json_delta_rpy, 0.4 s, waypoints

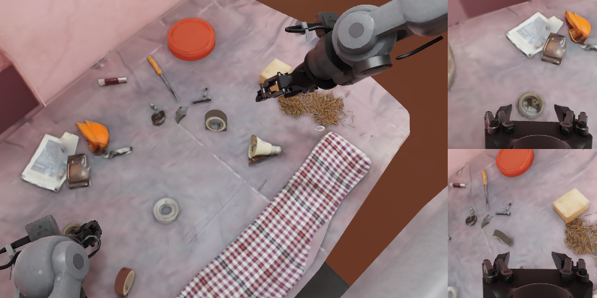R 439 -277 138, 42 14 -90, -36 -88 -30, 73. L 521 214 53, 50 -14 -86, -26 -97 0, 73. Camera 116 171 968, 33 -31 -89, -69 -73 0

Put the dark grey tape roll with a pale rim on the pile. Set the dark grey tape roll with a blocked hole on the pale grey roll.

{"right": {"position": {"x": 78.0, "y": 83.4, "z": -56.3}, "rotation": {"roll": -18.3, "pitch": -0.8, "yaw": -20.2}}, "left": {"position": {"x": 7.2, "y": -1.2, "z": -3.3}, "rotation": {"roll": 0.3, "pitch": 0.8, "yaw": 0.2}, "grip": 0.81}}
